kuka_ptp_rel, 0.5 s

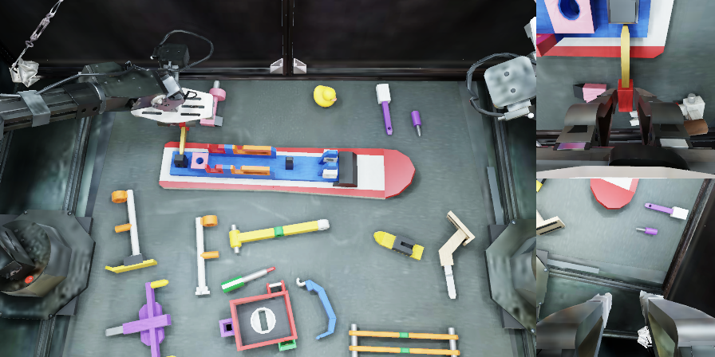R joints -58 -29 17 0 89 -74, 207 -332 285, 19 10 -98, 93 29 21, 24. L joints 44 11 27 17 42 -57, 295 212 36, 27 -1 -96, 2 100 0, 17. Camera -127 -7 849, 35 5 -94, 3 -100 -4

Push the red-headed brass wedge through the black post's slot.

R: GRIP(23.8)
L: PTP_REL {A1 -1.09, A2 -0.89, A3 1.43, A4 0.55, A5 -0.34, A6 -1.54}
L: GRIP(0.0)
